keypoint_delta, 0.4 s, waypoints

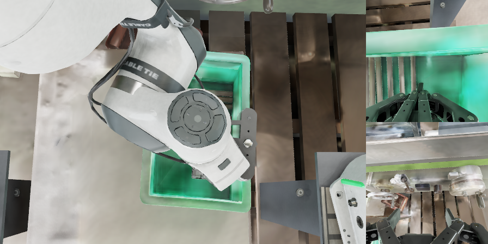R 486 342 345, -2 87 49, 100 4 -4, 89. L 79 761 81, 12 99 0, -8 1 -100, 0. Camera 809, 5 98 18, 100 -5 0

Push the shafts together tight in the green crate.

L508523499502500500502500500
